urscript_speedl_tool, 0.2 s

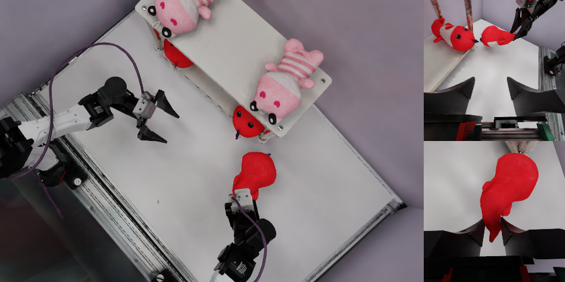R 94 1057 -133, 1 73 68, 98 -15 15, 37. L -132 1018 105, 90 14 -42, -38 -22 -90, 83. Camera 1191, 0 100 6, 100 0 0

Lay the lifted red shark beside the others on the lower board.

speedl(in_tool([0.030, -0.109, 0.014, 0.46, 0.09, 0.25]), a=5) # right
rq_move(255) # right
speedl(in_tool([-0.010, 0.098, -0.079, -0.16, 0.04, 0.73]), a=5) # left
rq_move(1) # left
